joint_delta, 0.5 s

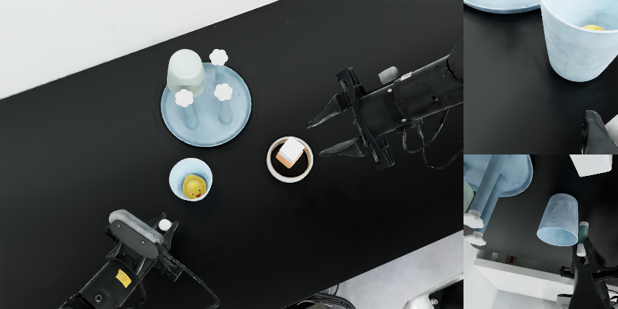R joints -6 97 -60 50 64 54, 328 -186 205, 13 68 -72, -98 1 -18, 38. L joints -14 117 -34 49 -43 -12, 324 92 56, 42 -65 -64, -84 -54 -1, 19. Camera 226 8 765, 23 -10 -97, -41 -91 0

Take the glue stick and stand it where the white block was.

R500500500500500500501 L497501503491502503524
